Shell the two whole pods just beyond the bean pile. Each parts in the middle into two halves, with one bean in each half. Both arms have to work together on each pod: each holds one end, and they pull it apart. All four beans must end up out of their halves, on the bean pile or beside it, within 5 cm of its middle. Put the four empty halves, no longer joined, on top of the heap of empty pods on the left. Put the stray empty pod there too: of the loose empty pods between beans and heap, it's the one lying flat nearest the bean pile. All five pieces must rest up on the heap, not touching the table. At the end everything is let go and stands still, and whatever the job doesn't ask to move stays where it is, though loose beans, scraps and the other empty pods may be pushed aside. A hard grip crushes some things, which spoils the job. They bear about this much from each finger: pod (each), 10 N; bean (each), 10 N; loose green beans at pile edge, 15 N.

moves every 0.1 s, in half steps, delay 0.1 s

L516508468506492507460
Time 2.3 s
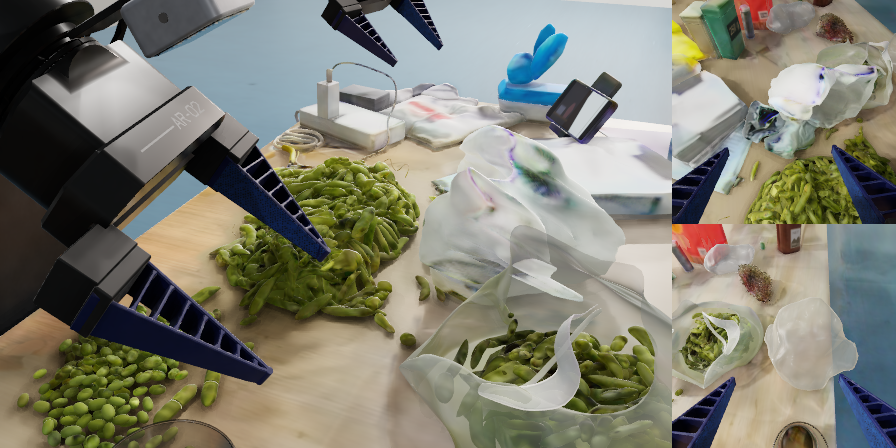C528 R497551320579558482477501403104e395546350 L525552452565558450440498420103e426526513

L530514438509484512460
L506516403514474528460
L477528394521458542461
L435524399523452550473e722486401
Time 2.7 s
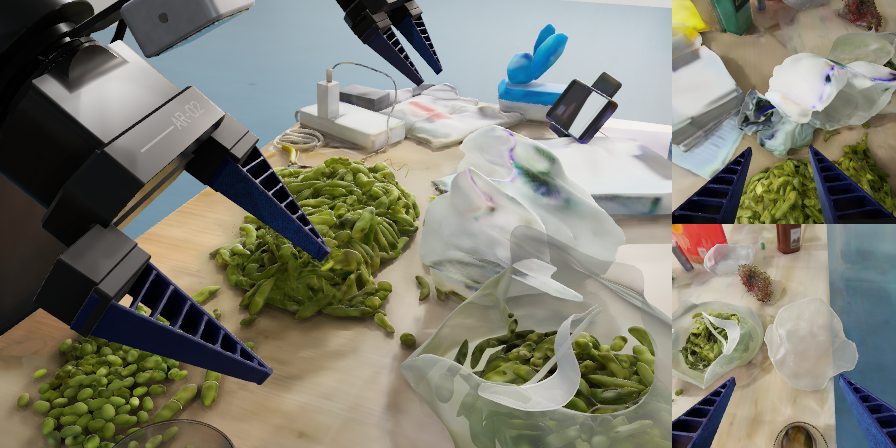C528 R497551320579558482477501403104e395546350 L528557441561572468456497410051e445532505

L398528416520446557489e769348457
L382538444521434561500e745314451
L366548465525418568500e708314421
L357560480524400566500e648370399
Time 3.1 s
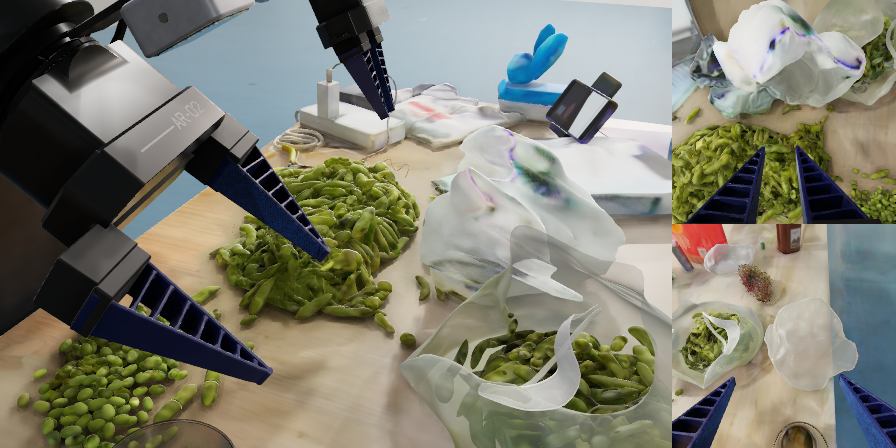C528 R497551320579558482477501403104e395546350 L512562422540589480478489403032e478524492

L353564482522388563500e594428394
L351572475517384543500e557472383
L352576458514388526500e526504376
L356588447511396514500e499534373
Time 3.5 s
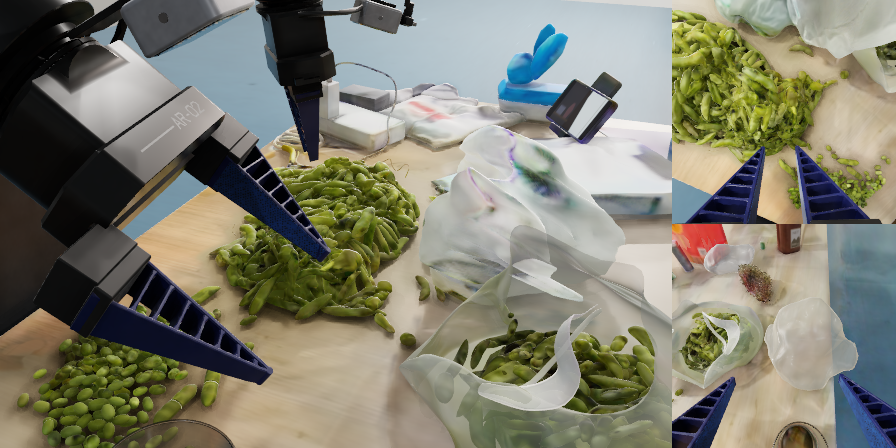C528 R497551320579558482477501403104e395546350 L491571415517599498530493405032e492515478

L363598442510404506500e474556377
L382602446507420503500e458562399
L404600453504440501500e453556424
L444574475505470503500
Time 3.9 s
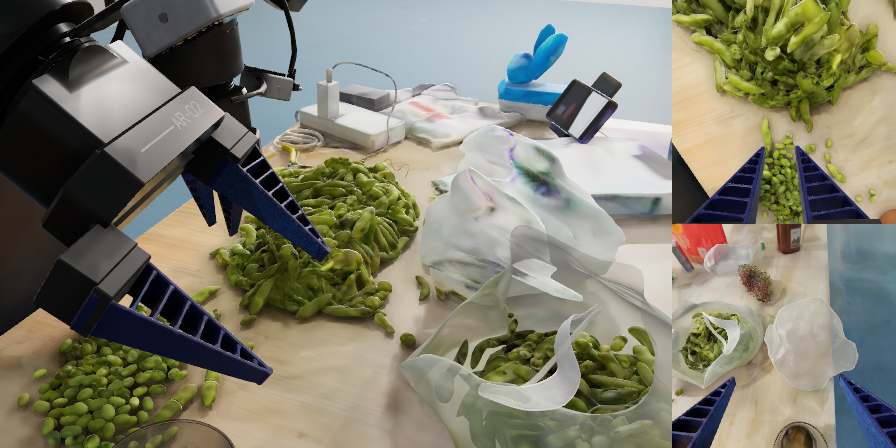C528 R497551320579558482477501403104e395546350 L468589404509599509578498438032e488523460

L473552489502484502500
L487528497502492500500
L493510504e507492494
Le511488496
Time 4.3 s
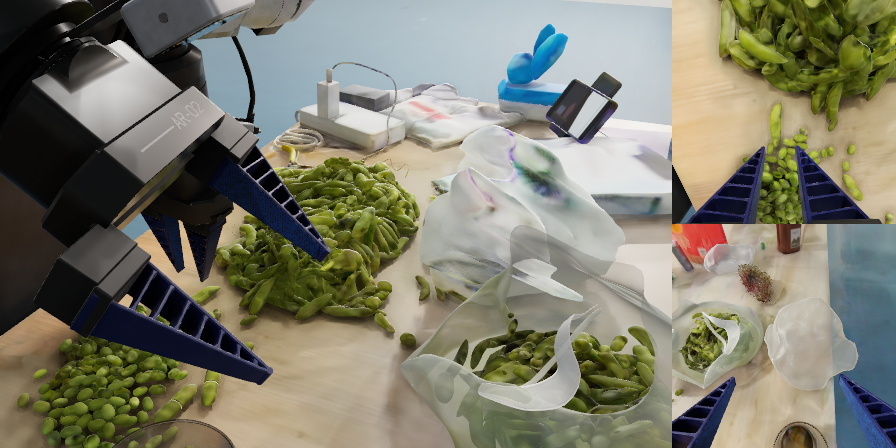C528 R497551320579558482477501403104e395546350 L462598401507599512585500447032e483528455

L504500501
hold
hold
L500522510500500500493
L500542520500502500493
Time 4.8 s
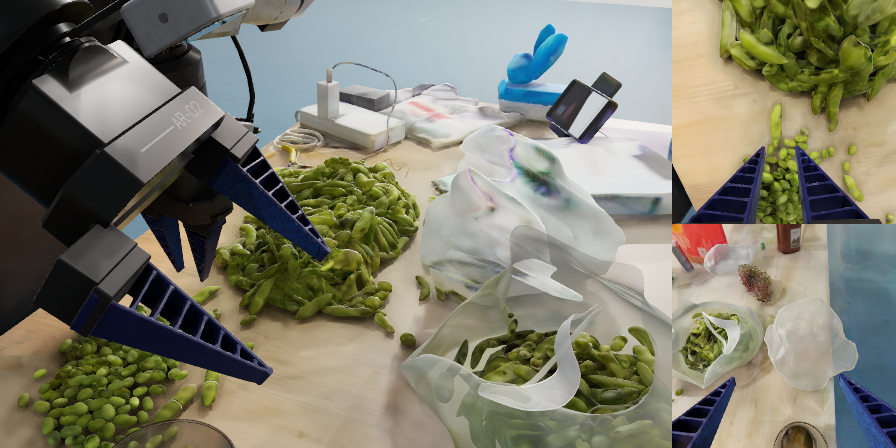C528 R497551320579558482477501403104e395546350 L463598401508599511585500447031e485527455

L498544519
L500534508e510490500
L498518502e513486493
L504504501
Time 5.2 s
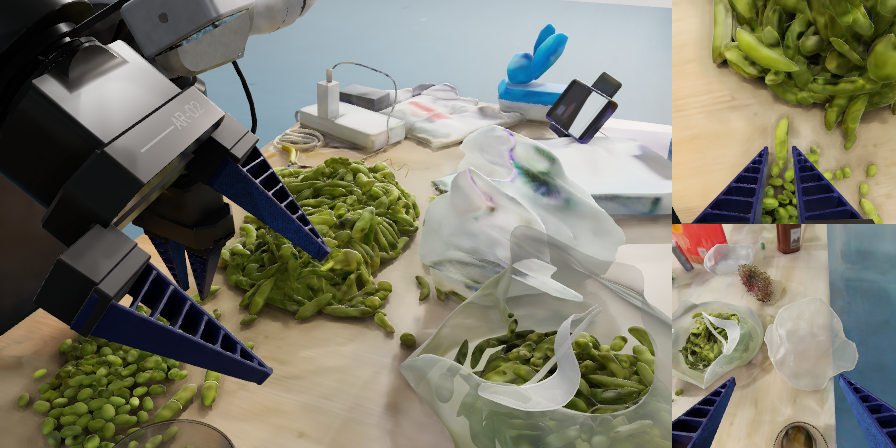C528 R497551320579558482477501403104e395546350 L462606404507599512584500446026e485527457

hold
hold
L500502500
L500504500
L500506500
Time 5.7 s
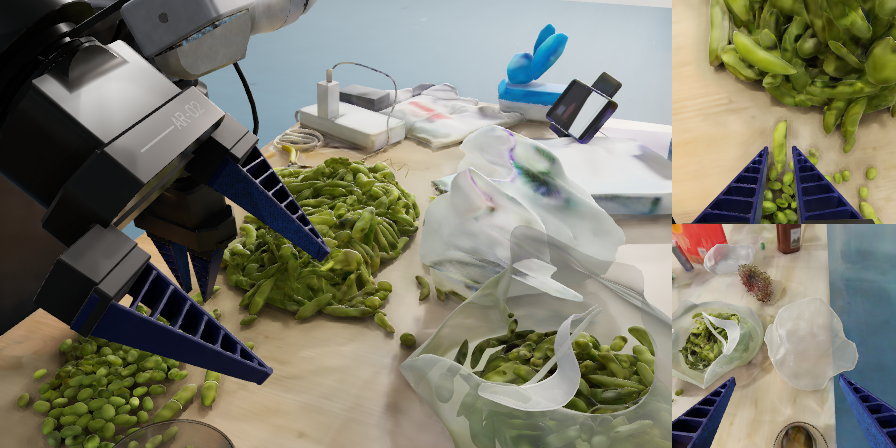C528 R497551320579558482477501403104e395546350 L463606404508599512584500446026e485526456

L500506500e511488494
L498506500e513484493
L504506501
L502506502
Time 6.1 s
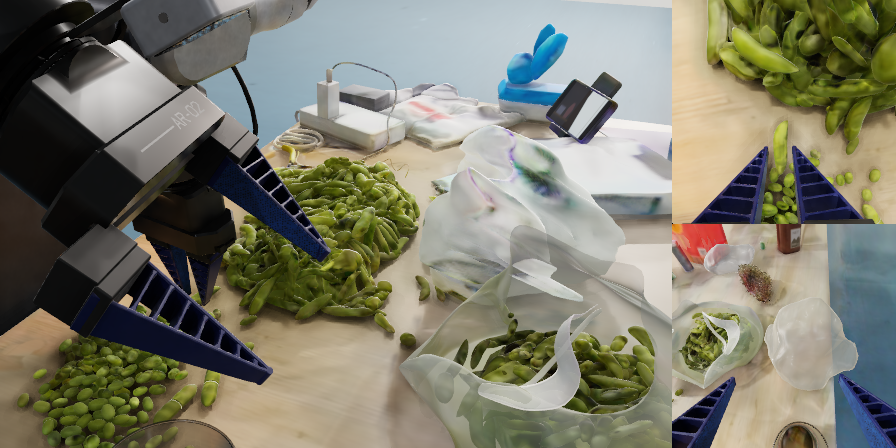C528 R497551320579558482477501403104e395546350 L462608404507599512584500446026e487525455

L502506500
L500506500
L500500500
hold
L500498500
L500496500
hold
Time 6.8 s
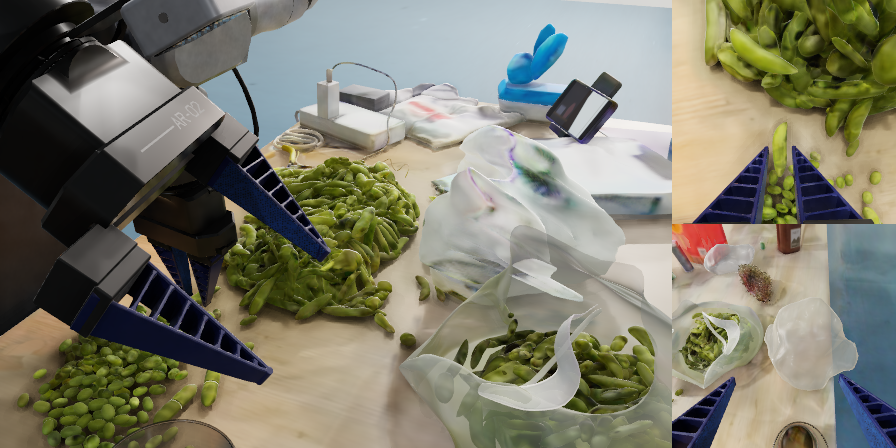C528 R497551320579558482477501403104e395546350 L462608404507599512584500446025e487525455

hold
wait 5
L500498500
L500498500500500500485
L500500500500500500485
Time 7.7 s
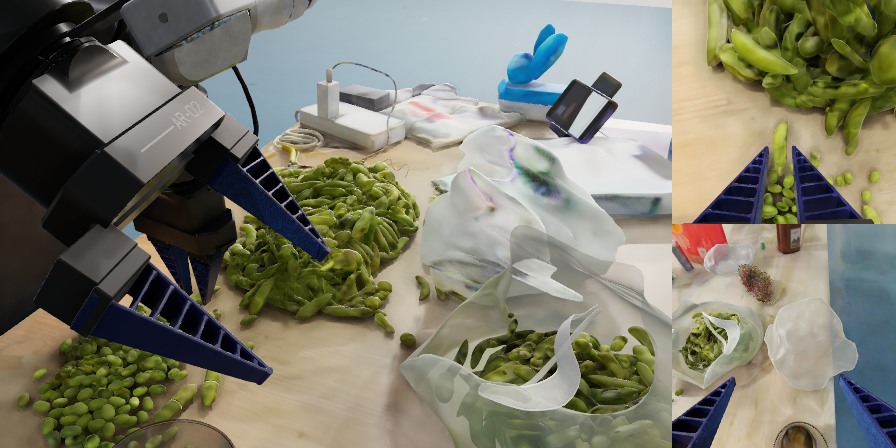C528 R497551320579558482477501403104e395546350 L462607404508599512584500446022e487525455

L500500500500500500492
hold
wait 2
L503464503
L505428505
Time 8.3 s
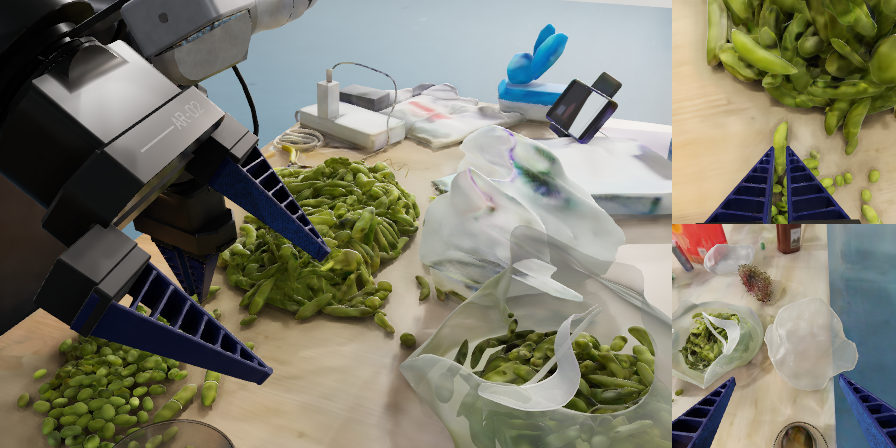C528 R497551320579558482477501403104e395546350 L462606404507599512584500446013e488523456

L524400517e546440515
L540386534e556420533
L557410545
L557442547
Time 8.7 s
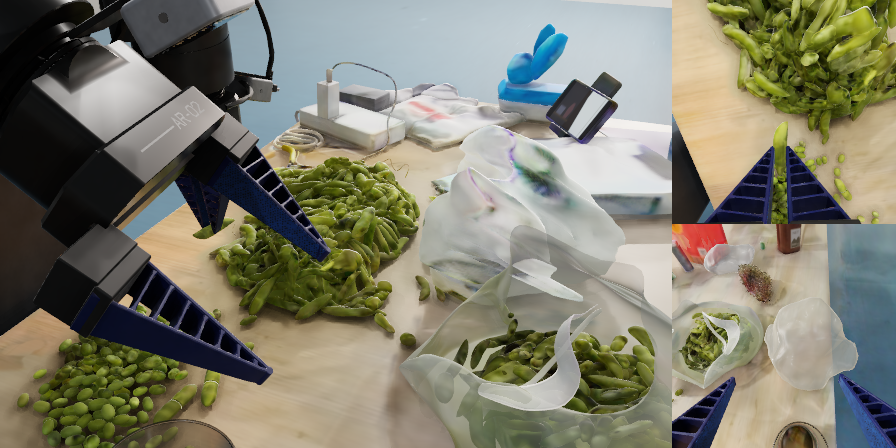C528 R497551320579558482477501403104e395546350 L469587410507599513584501446013e496513460

L531474532
L507492505e508480507
L495500497e505488495
hold
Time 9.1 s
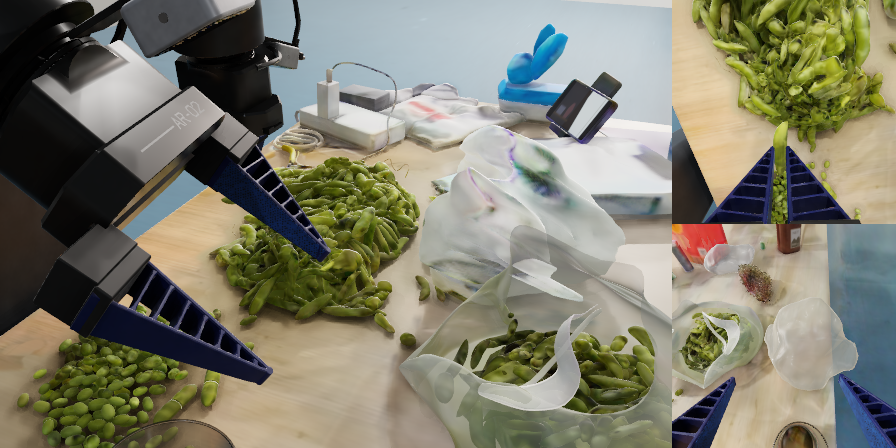C528 R497551320579558482477501403104e395546350 L474581415508599512584500446013e499506468

hold
hold
L526490535500504500500
L554478568500508500500
L574480588500506500500
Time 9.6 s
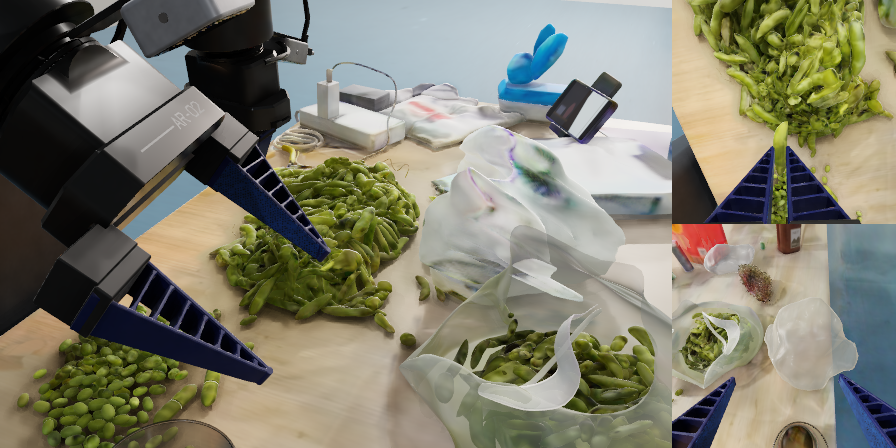C528 R497551320579558482477501403104e395546350 L478580420508599512583500444013e499502473

L579486593498508500500
L583502599500508500500
L583516599500506498500
L570540587500504500500
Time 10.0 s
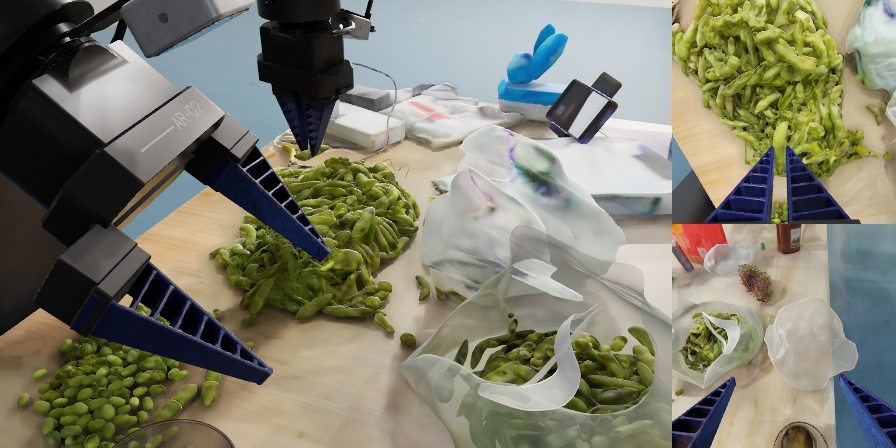C528 R497551320579558482477501403104e395546350 L494579440509599511578500437013e495491496

L561558575500504500500
L534560546
L516552525e489532506
L501528506e494526501
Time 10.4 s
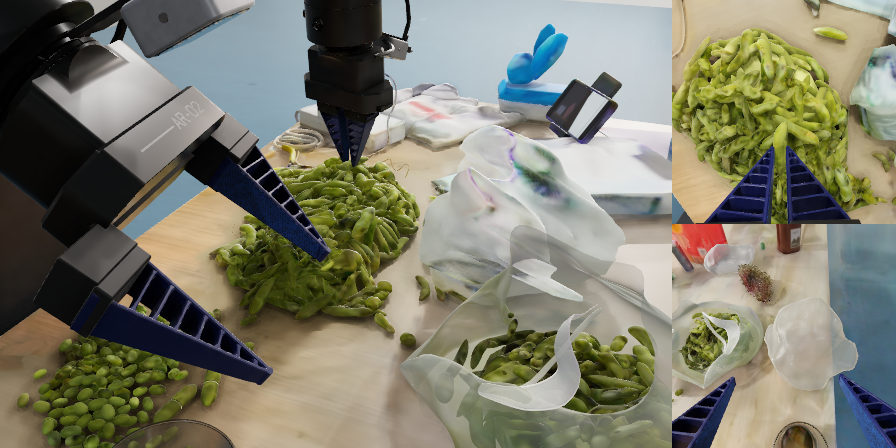C528 R497551320579558482477501403104e395546350 L505589452509599510576500435013e490488504

L500508502
hold
hold
hold
R476508523500484502460 L502500498500500500511
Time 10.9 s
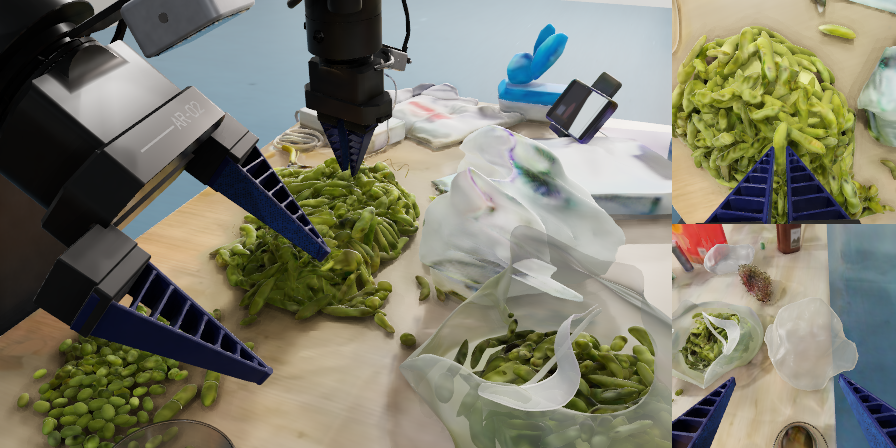C528 R497551320579558482477501403104e394546350 L505592453509599510576500436013e489491505

R451516547498470502460 L502500500500500500511
R429534558497460505460e383480460 L497470488500500498507
R420548575499450504460e367466453 L493440479
R412562576497452507466 L480430435492488502500
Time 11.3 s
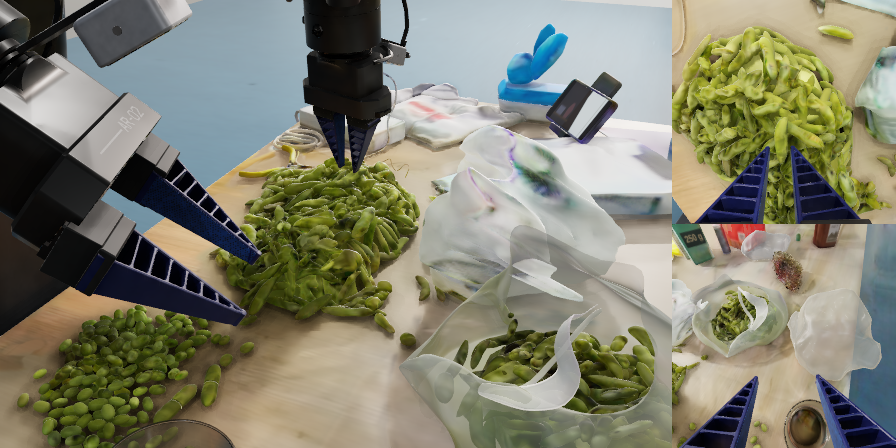C528 R487556332581559502503500400050e379544346 L504588452509599511577500436023e490490504

R413564572499460506482 L469434402487474505500
R413564570499466506495 L459454378481470506508
R408564567499470506500 L457474374480470504508e522554442
R406564569501472504500 L450492374481470506505e514570434
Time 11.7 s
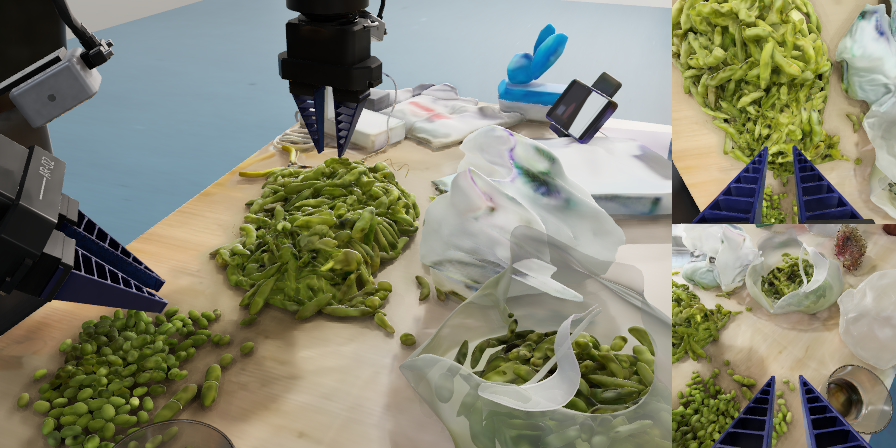C528 R469568347575562525532499405025e357535347 L497577432504600502588497453028e494492496

R406566567501474504500 L450502374479468507500
R415566561501478506500 L451514378479466507500
R424564557501478506500 L449522378481466508500
R444550543501484504500e469456470 L446536383481468508500
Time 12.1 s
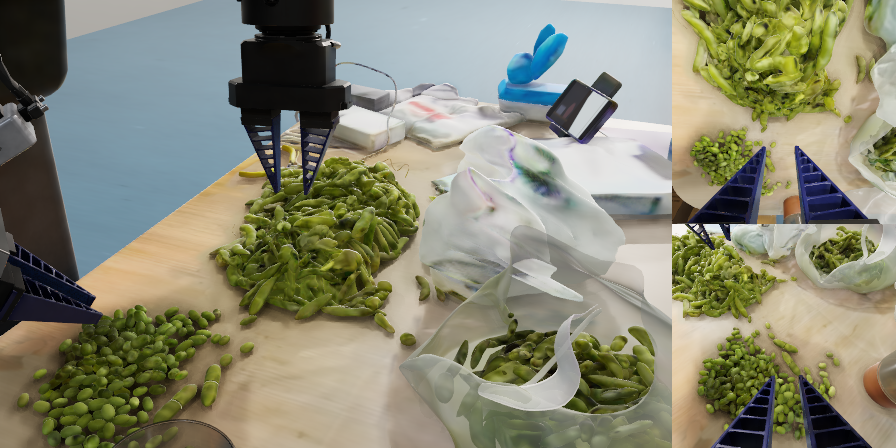C528 R452580360568563538550499413025e343525351 L487578405502599487597496478030e496507481

R458540532501488504500e478462454 L447546387481468508500e462588428
R476522520501492504500 L444558404487474507500e451586435
R491508506 L449564415489478506500
Re499484465 L462558445495488505500
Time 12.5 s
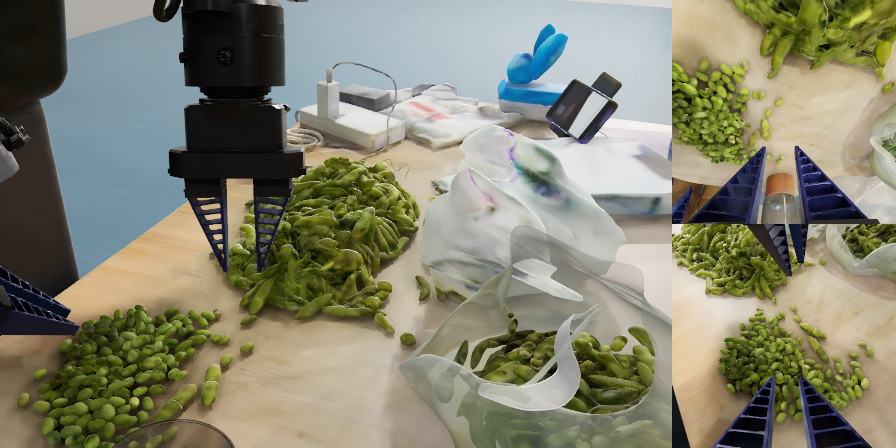C528 R445587366563564543556500417025e339519346 L477587381502597475600498500030e490522466

Re500478453 L471552469
L487528486
L491510498
hold
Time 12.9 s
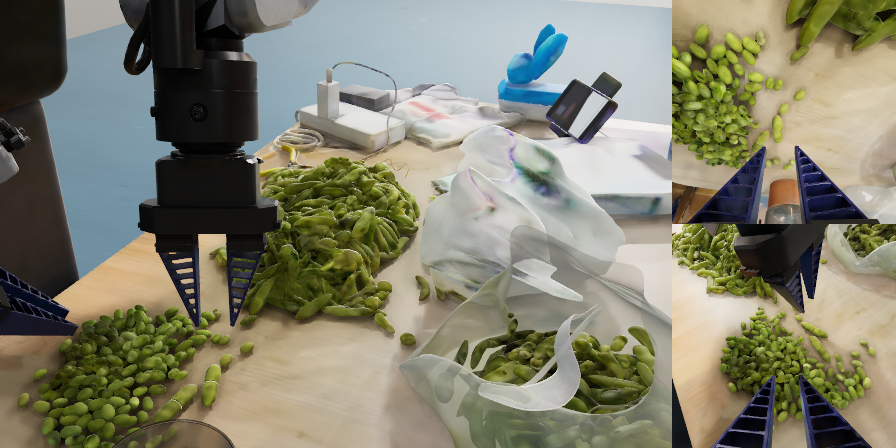C528 R445587366563565543556500417025e339517342 L473595375501597474600500503030e485527460

hold
hold
hold
hold
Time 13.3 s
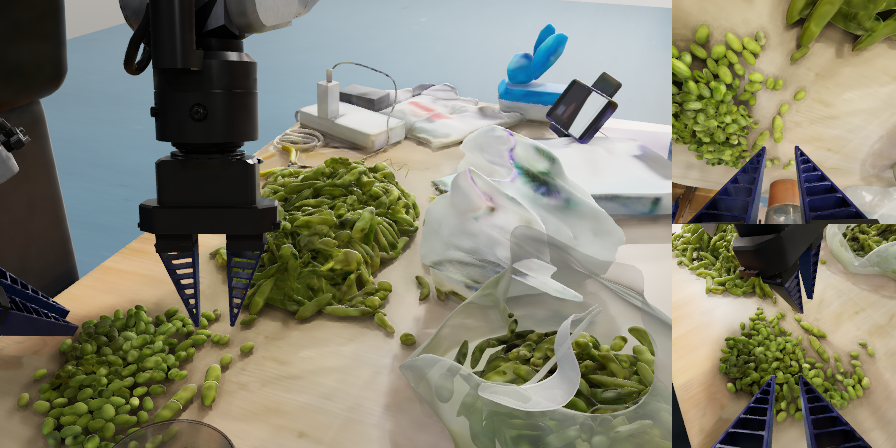C528 R445587366563565543556500417025e339517341 L473595375501597474600500503030e485527460

hold
hold
L499520496500500500493
L498540492500500500493
L497550495500500500495
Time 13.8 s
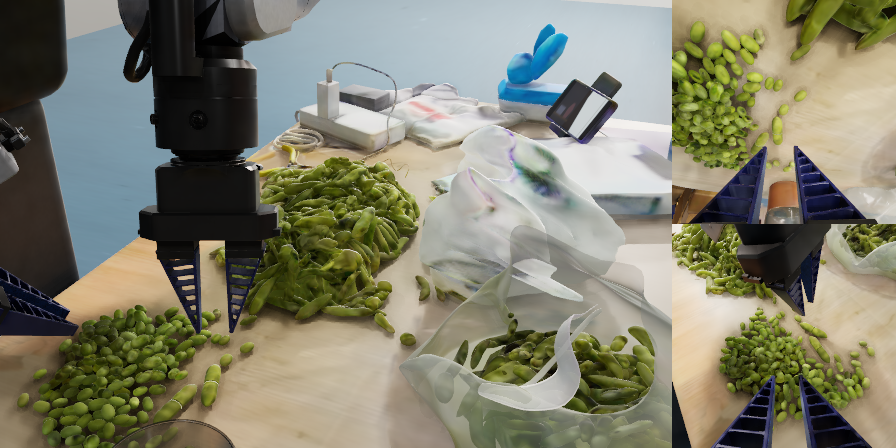C528 R445587366563565543556500417025e339517341 L473598374501596474600500503027e484528460

L498550492
L499538494
L499526496
L500512498500500500488
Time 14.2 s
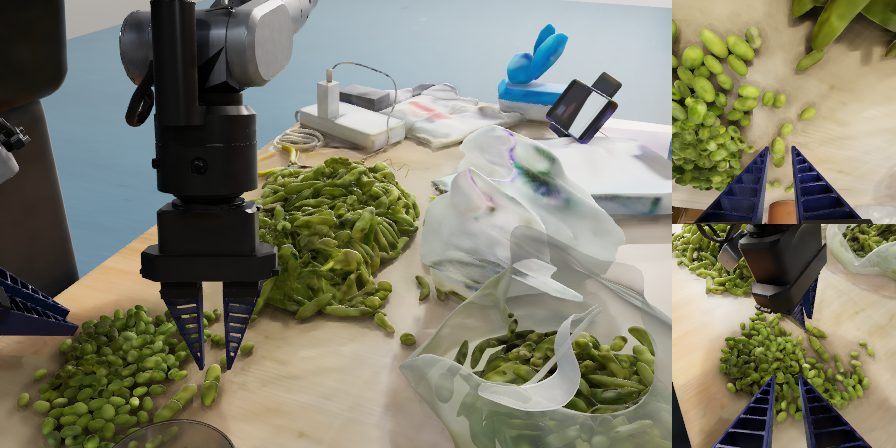C528 R445587366563565543556500417025e339517341 L472606373501596474600500503024e482530459

L498504500500502500488
L500500500500502500494
Le492506500
Le492506500
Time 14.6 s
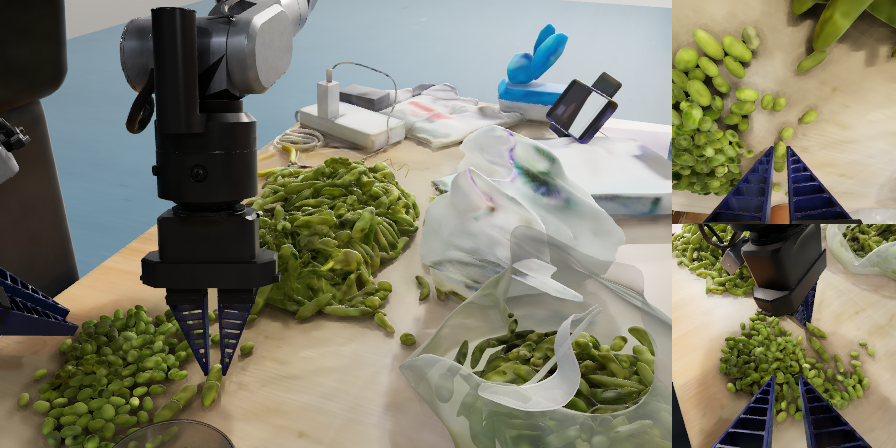C528 R445587366563565543556500417025e339517341 L472607373501596474600500502015e481531458

hold
hold
hold
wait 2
L498476500500510500500
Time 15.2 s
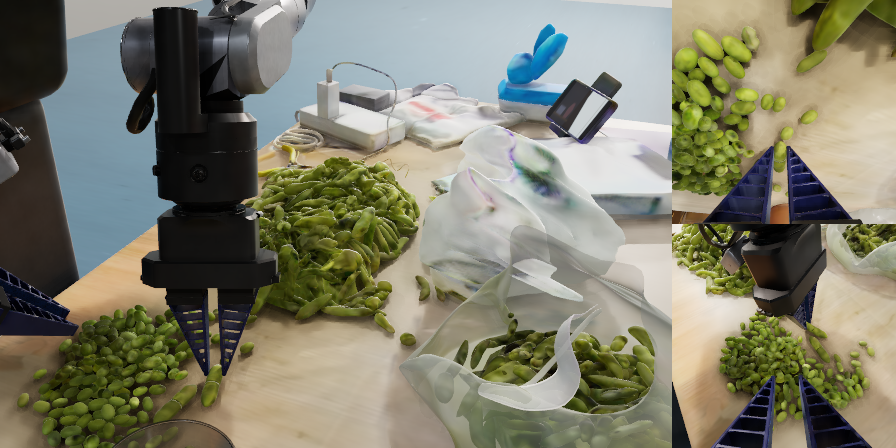C528 R445587366563565543556500417025e339517341 L472607373501596474600500502015e481531459

L494450501500520500500
L491442496498542498500
L483450497500562498500
L477462499500568498500
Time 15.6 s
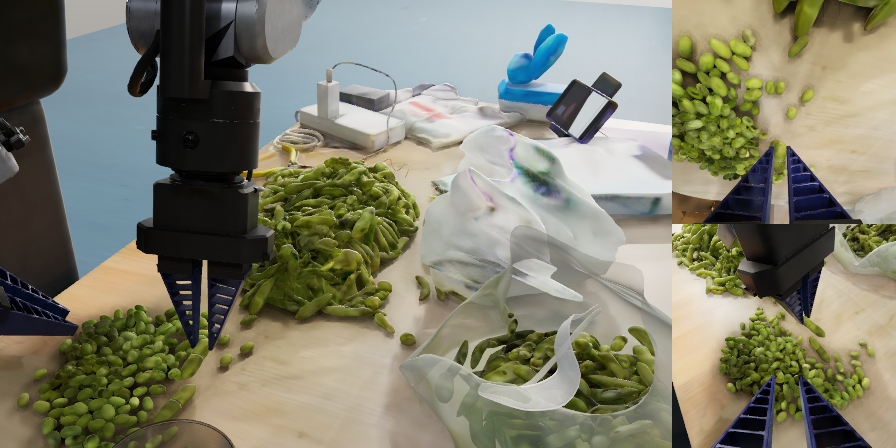C528 R445587366563565543556500417025e339517341 L469599373494597475598501478015e485527458

L467472501500568498500e512482481
L464486504500568500500e503494477
L457492501498566502500
L469498500500550498500
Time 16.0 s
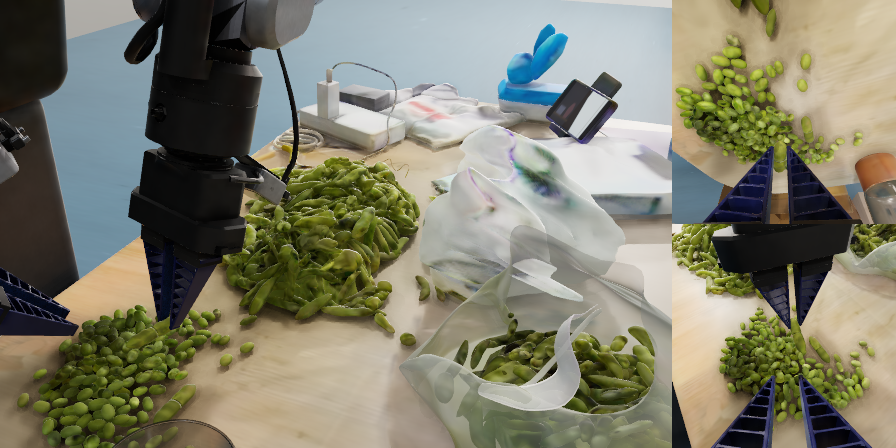C528 R445587366563565543556500417025e339517341 L462594374482596481574500432015e488523454

L474504504502540498500
L486502503500522500500
hold
hold
